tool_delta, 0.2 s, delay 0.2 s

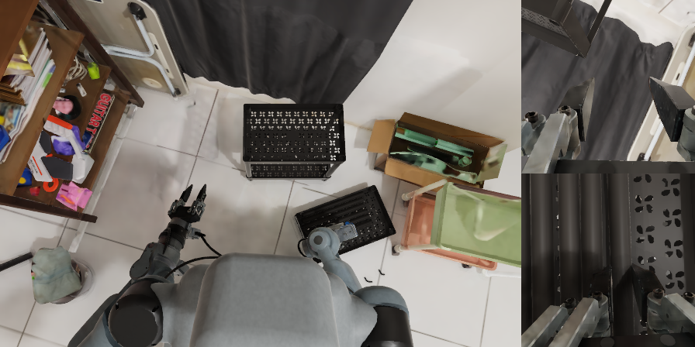R 288 1393 80, 35 93 14, 36 0 -93, 17. L -183 1065 195, 26 45 85, -91 42 6, 46. Camera 1445, 0 98 22, 100 0 0

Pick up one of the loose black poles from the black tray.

R513500466500500500483 L500500500500500500499
